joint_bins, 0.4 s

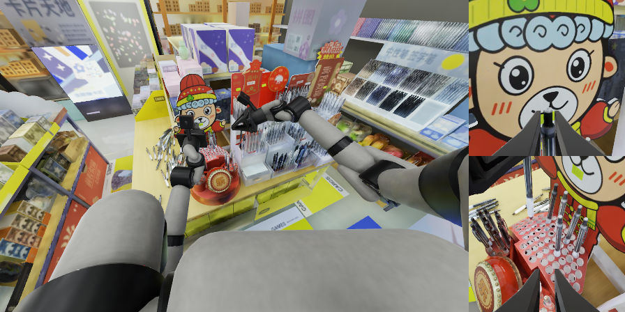R joints -34 25 -28 -102 16 36 -58, 579 46 332, 12 84 -53, 99 -15 -1, 11. L joints 21 14 -1 -138 7 18 5, 571 200 343, 100 0 10, 0 -100 -1, 10. Torso joints 709. Base. Camera 64 63 676, 71 -3 -71, -2 -100 2

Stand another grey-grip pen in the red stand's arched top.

128 128 128 128 128 128 128 31 120 106 111 145 103 127 127 0 128 128 128 128
